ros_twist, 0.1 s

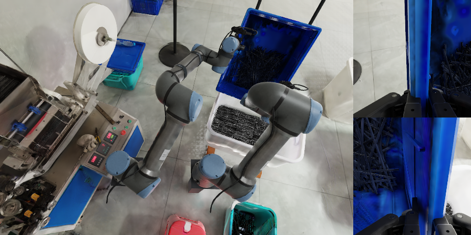R 529 -728 751, 58 -39 -72, -50 -87 6, 12. L 785 -419 940, 71 -38 -60, -45 -89 3, 6. Camera -197 -46 1778, 46 0 -89, 3 -100 2

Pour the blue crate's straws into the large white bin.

right_twist: {linear: {x: 0.017, y: -0.056, z: -0.013}, angular: {x: -0.10, y: -0.11, z: -0.02}}
right_gripper: {position: 0.000}
left_twist: {linear: {x: -0.007, y: -0.043, z: -0.002}, angular: {x: -0.05, y: -0.15, z: -0.01}}
left_gripper: {position: 0.000}
